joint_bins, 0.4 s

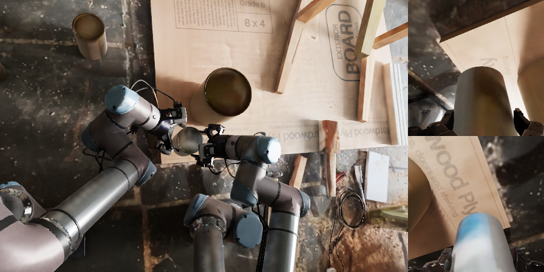R joints 67 -127 144 -104 -63 -92, 294 -150 155, 16 44 -88, -94 35 1, 80. L joints 41 -82 129 -162 -128 53, 314 -94 154, -24 -66 -71, 94 -34 0, 81. Camera 185 97 1118, 14 -27 -95, -3 -96 27

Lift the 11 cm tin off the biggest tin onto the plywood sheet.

129 129 137 117 128 129 118 128 134 134 116 128 128 119
